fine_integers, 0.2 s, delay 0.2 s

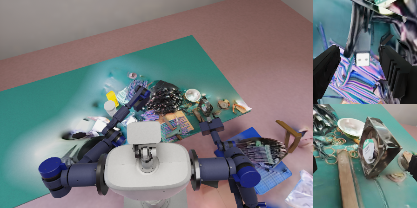R 443 -414 146, 93 2 -37, 12 -96 25, 82. L 593 65 64, 5 -3 -100, 77 -64 5, 35. Camera -158 -42 1349, 52 0 -85, -4 -100 -2
44306,-41429,14646,24633,3735,16708,8198,59312,6546,6353,28041,13118,489,3527

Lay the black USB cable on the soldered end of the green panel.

44305,-41220,14766,24652,3721,16723,8198,56365,4156,10436,28069,13081,493,0
